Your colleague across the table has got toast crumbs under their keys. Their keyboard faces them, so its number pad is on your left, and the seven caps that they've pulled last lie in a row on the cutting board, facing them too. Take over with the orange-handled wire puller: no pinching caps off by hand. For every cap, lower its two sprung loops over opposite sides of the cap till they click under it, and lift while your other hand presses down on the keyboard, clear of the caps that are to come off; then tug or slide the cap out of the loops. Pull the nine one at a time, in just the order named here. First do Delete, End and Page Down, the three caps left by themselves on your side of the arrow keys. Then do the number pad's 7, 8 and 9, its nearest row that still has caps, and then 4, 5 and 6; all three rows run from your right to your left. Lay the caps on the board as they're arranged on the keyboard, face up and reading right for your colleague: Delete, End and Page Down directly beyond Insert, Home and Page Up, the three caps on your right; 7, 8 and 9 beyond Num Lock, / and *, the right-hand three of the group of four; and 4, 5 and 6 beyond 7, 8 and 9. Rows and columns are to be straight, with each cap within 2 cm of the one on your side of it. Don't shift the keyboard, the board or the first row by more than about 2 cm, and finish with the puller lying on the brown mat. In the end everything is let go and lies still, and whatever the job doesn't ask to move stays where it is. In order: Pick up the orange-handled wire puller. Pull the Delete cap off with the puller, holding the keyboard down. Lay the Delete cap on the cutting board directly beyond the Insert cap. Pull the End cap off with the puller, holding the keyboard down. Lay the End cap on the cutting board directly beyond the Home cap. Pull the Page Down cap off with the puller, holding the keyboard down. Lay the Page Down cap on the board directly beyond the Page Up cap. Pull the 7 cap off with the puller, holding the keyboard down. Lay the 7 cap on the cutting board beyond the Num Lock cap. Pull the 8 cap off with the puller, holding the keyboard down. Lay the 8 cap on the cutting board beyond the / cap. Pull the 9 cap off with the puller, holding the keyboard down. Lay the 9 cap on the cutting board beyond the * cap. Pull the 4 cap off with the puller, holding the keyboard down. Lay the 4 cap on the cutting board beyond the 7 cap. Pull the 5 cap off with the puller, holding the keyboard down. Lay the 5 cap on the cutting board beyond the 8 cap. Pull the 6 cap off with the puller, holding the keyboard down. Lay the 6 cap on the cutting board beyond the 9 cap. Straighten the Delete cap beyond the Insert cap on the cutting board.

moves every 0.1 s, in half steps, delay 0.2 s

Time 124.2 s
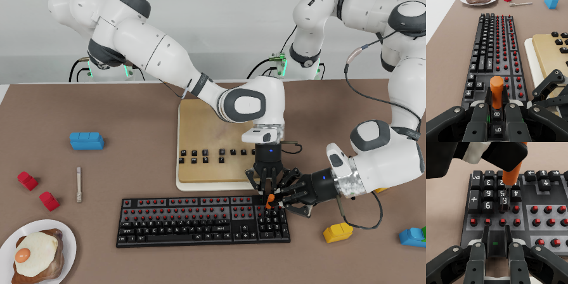C554 R542710347503566425400499496022e435633440 L537687337417555496496502600013e642644449

R496500506504500500534 L514474506506498495490
R496484506504500500534 L515476508506498495490
R496466502504500500533 L513478513506498495490
R496450497504500500521 L513478518506498495490
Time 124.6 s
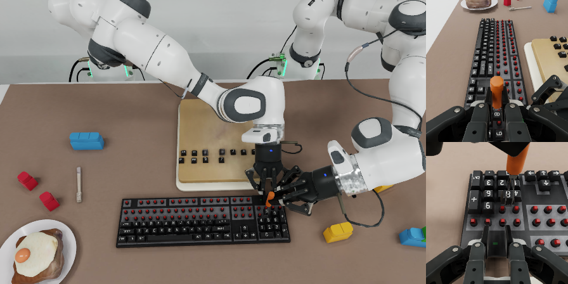C554 R542710347503566425400499496035e435633440 L537686337416555496496502600013e642643450

R495450498504500500509 L512480519506500495490
R491450491 L512480523506498495490
R487454487 L512480523506498495490
R486456485506500504500 L510480524506498495490
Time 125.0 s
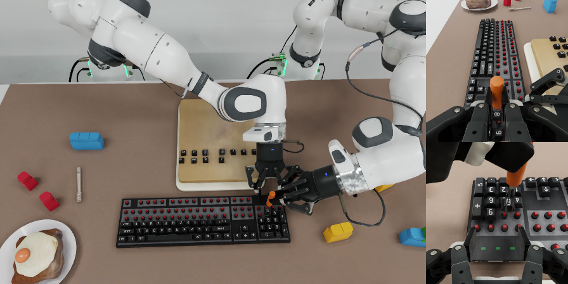C554 R542707345504566425400501496056e435632440 L537685338416555496497502600013e642643450

R487464493506500504500 L510482520505498493490
R490472494 L510482515505498493490
R491478496 L509482513505498493490
R492482493 L511482513505496493490
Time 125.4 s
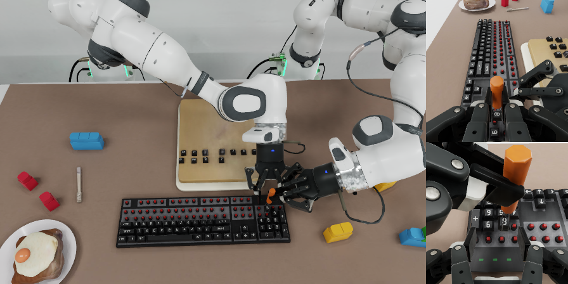C554 R541703342503566425400500496056e435633440 L537685340416554497497502600013e643643451

R493484490 L511482513505496493490
R492486493 L511484513505498493490
R495488494 L509490509504498494490
R496488496 L505496506
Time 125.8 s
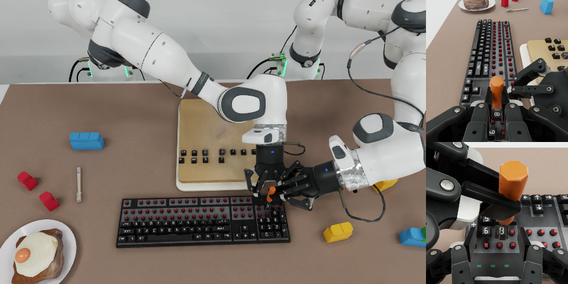C554 R541702340503566425400500496056e435633440 L538684341417556497496501600013e644641451

R498486501 L502500504
R500486504 L499504503
R502484508 L498506501
R504484507 L497504499
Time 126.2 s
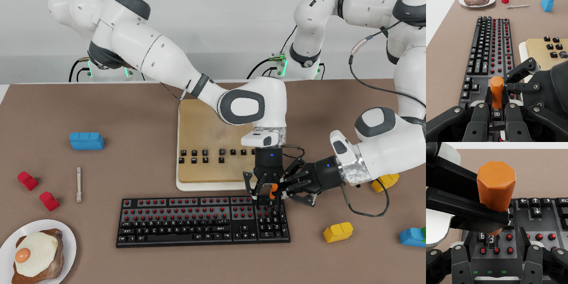C554 R540703338502566425400499497056e435634440 L539683342419558496496500600013e644639452

R504484507 L496500497
R501486506 L496498497
R498490505 L496496497
R496494504 L496498497
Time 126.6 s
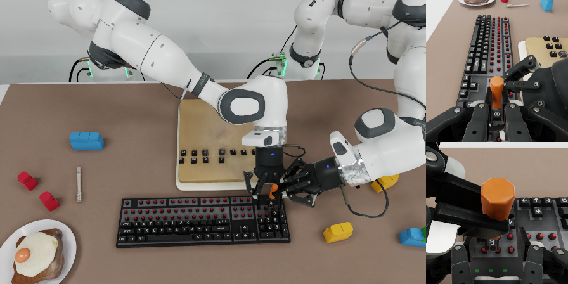C554 R541702339503567426400500496056e435634440 L539683342418558497495499600013e644639452

R495496503 L496498497
R494496501 L496498497
R494496501 L496498497
R495496503 L496498497
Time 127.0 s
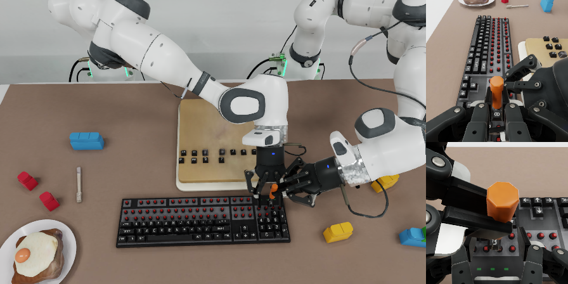C554 R541701339503568427400500496056e435634440 L539683342418558497495499600013e644639452

R497496504 L496498497
R497496504 L498498496
R497496504 L498498496
R497498504 L498498496
R496500504 L498498496
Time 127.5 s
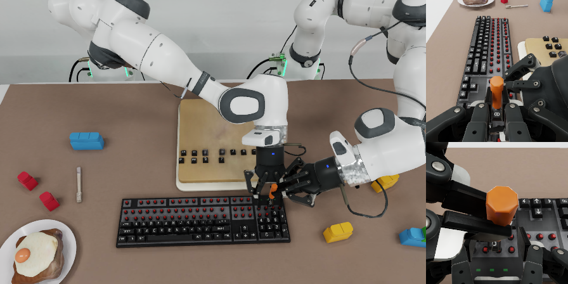C554 R541701339503568427400500496056e435633440 L539683342418557497496499600013e644639452

R495500503 L500498496
R496500502 L500498496
L500498496
L500500496
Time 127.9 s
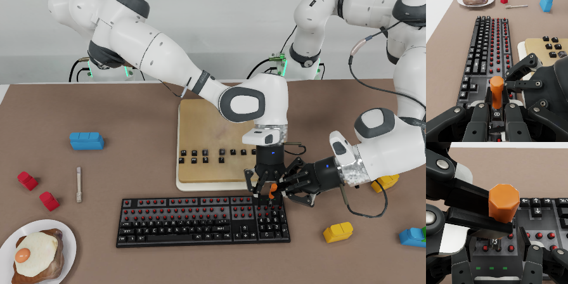C554 R540701340503568427400499495056e434633440 L539683342418557497496499600013e644639452

hold
R499500498499502498460
R499500498499502498460
R499500498499502498460
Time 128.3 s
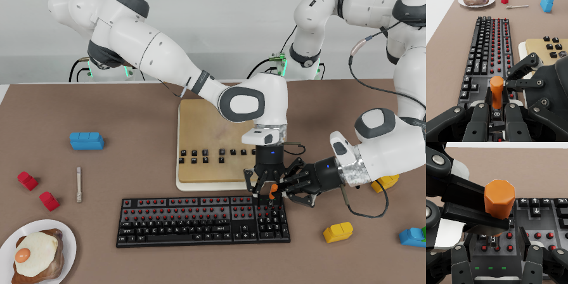C554 R540701339503568427400499495055e434633440 L539683341418557497496500600013e644639452

R500500500499502498471
R500500500499500498486
R500500500497500499495
R500500500498500501495 L501492502
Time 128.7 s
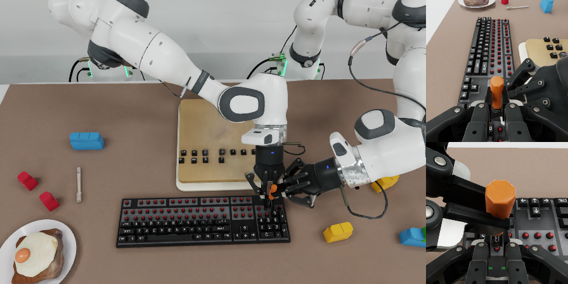C554 R540701340503568427400500496016e434633440 L539683341418557497496499600013e644639452

R499500498498500501495 L501486502
L501470502
L501458502
R503506501 L503456501
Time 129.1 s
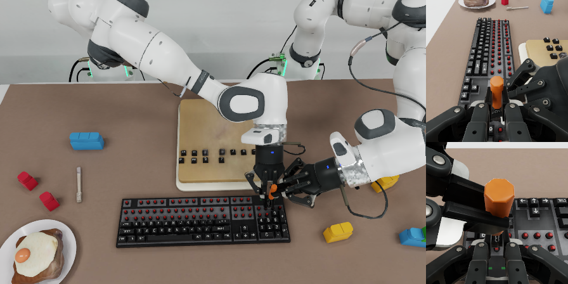C554 R540700339503567426400500496016e434632440 L538682341418556497496500600013e644639452

R501512502 L501452502
R502518504 L501450502
R500522504 L501448502
R501518502 L502456504
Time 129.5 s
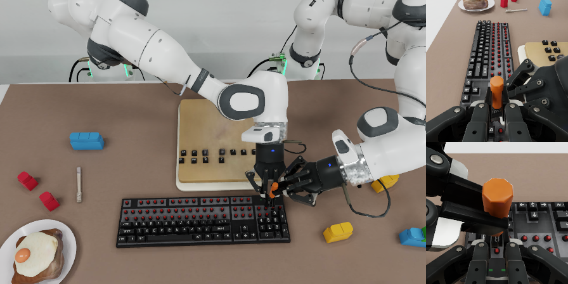C554 R540699339503567426400500496016e434632440 L538678341417556497497500600013e644639452

R505506497 L507474505504498494490
R508496494 L508488507505498493490
R508494494 L508490507506498490490
R508494494 L508486507506496490490
